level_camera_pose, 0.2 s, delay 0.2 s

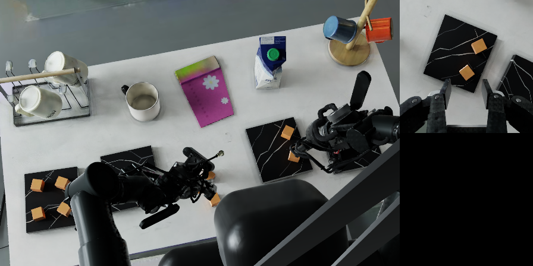R 274 1305 498, -15 97 20, 80 0 60, 46. L 9 1413 436, 31 87 39, 77 0 -64, 46. Camera 1452, 0 93 37, 100 0 0
R569826374485597520580500560046 L502853359531587539577500436046

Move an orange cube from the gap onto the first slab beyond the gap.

R569826375485597520580500560047 L506858361532587538577500436014
